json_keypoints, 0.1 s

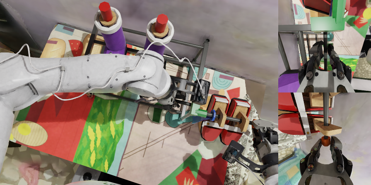R 386 -338 250, 81 24 -54, 53 10 84, 29. L 392 -83 210, 3 -47 -88, -100 -5 0, 12. Camera 221 -5 960, 21 7 -98, 30 -95 0
{"right": {"points": [288.5, -367.5, 314.2, 372.7, -340.9, 229.2, 398.5, -335.8, 270.6]}, "left": {"points": [389.0, -26.8, 316.1, 376.0, -84.1, 210.2, 408.4, -82.3, 210.2]}}

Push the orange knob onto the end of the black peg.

{"right": {"points": [288.5, -367.5, 314.2, 368.3, -341.7, 222.2, 403.0, -335.0, 277.6]}, "left": {"points": [388.9, -26.8, 316.0, 367.4, -84.7, 210.2, 417.1, -82.0, 210.3]}}
